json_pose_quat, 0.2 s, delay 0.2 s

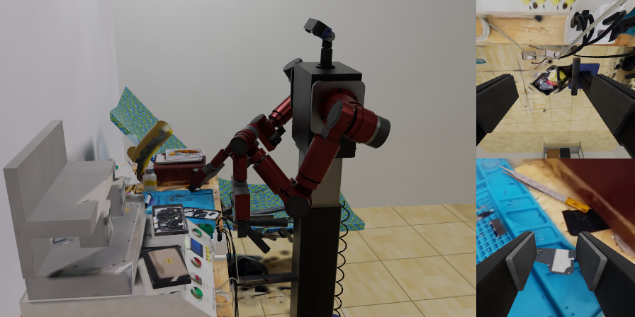R 506 -168 25, 52 -37 -77, -57 -82 1, 42. L 370 429 139, -2 -2 -100, -1 -100 2, 78. Camera 517 1776 864, -10 -93 -34, -99 10 0
{"right": {"position": [0.506, -0.168, 0.025], "rotation": [0.104, 0.897, -0.281, 0.324], "gripper": 0.042}, "left": {"position": [0.370, 0.429, 0.139], "rotation": [0.008, 1.000, -0.005, -0.008], "gripper": 0.078}}

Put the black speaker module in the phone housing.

{"right": {"position": [0.507, -0.168, 0.046], "rotation": [0.104, 0.897, -0.281, 0.325], "gripper": 0.035}}
